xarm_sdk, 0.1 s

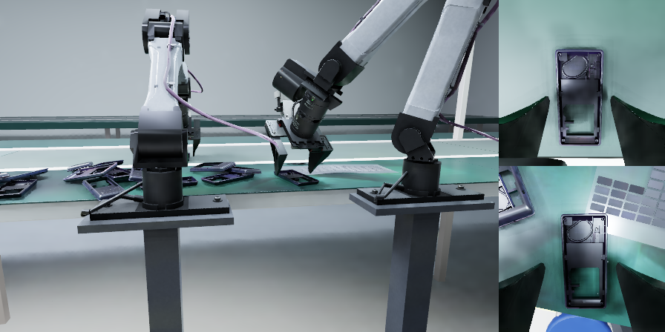R 211 -53 34, 62 15 -77, 22 -98 -2, 87. L 569 224 23, 63 0 -78, 0 -100 0, 76. Camera -536 176 192, 97 -16 -20, -16 -99 0
right.set_servo_cartesian([211.0, -52.7, 33.8, -178.5, -39.8, 11.5])
right.set_gripper_position(850)
left.set_servo_cartesian([568.8, 224.2, 23.4, -179.8, -38.7, -0.3])
left.set_gripper_position(742)

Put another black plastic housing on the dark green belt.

right.set_servo_cartesian([206.7, -58.4, 22.3, -179.7, -38.1, 12.7])
left.set_servo_cartesian([568.8, 224.2, 23.4, -179.9, -38.7, -0.1])
left.set_gripper_position(745)
